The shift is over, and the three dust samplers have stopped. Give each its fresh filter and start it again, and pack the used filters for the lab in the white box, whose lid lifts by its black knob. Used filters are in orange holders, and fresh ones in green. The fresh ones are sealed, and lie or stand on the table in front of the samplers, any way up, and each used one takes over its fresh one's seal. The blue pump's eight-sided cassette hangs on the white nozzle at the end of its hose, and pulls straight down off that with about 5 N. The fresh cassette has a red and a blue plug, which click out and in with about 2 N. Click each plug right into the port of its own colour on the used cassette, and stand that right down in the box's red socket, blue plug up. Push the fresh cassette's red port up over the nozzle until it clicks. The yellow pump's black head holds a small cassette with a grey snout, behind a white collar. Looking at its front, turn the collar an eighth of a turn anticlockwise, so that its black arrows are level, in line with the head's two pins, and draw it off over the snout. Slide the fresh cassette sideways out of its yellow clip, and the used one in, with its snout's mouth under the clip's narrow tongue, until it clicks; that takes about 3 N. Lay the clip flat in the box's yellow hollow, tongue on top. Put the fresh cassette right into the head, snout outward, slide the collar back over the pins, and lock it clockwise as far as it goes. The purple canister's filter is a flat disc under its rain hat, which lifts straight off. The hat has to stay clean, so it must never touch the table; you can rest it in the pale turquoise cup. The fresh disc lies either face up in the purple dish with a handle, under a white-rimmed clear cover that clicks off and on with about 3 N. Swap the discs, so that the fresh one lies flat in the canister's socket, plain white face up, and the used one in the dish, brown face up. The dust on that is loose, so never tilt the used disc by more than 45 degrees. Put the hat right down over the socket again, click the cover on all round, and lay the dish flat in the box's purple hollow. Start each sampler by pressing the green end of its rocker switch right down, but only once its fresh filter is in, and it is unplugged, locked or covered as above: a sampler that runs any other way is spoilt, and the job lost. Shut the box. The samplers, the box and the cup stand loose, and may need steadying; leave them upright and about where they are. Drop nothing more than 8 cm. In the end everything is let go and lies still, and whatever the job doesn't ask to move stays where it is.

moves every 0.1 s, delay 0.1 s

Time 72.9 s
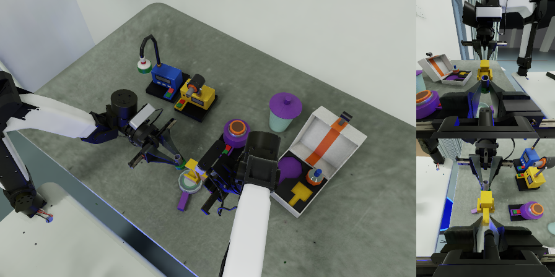C561 R498670315453581535560500580012 L482672327581509442441499419016

L485527547501471507490
L483530555502466507490
L481532560503463508490
L480532561503463508490
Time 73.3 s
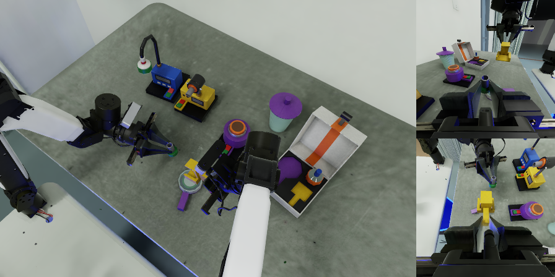C561 R498670315453581535560500580012 L474685347596520480480497402016

L480532561502463508490
L479532560501463508490
L484528546502472506490
L488525533502480504490
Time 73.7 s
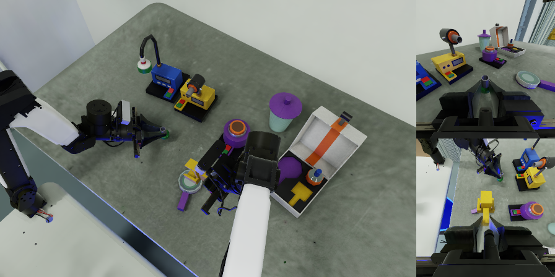C561 R498670315453581535560500580012 L468697365594530518519499402017

L494519517501490501490
L497515508501495499490
L500506503
hold
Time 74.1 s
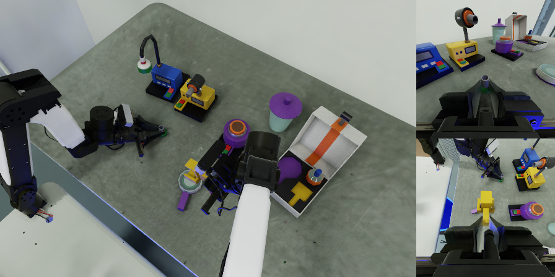C561 R498670315453581535560500580012 L465705371590533530531501405017

L500498501500499499520
L500499501500499499520
L500499501500499500514
hold
